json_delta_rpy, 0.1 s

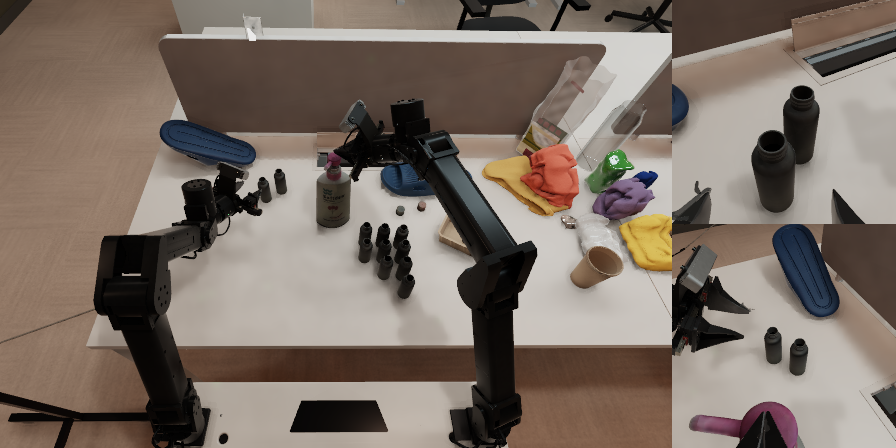R 513 2 276, 36 82 -44, 91 -40 0, 0. L 544 234 107, 83 -43 -35, -46 -89 1, 54. Camera -85 21 863, 57 -2 -82, 0 -100 2

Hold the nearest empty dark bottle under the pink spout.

{"left": {"position": {"x": 6.8, "y": -2.1, "z": -10.3}, "rotation": {"roll": -0.1, "pitch": 0.0, "yaw": 0.2}, "grip": 0.62}}
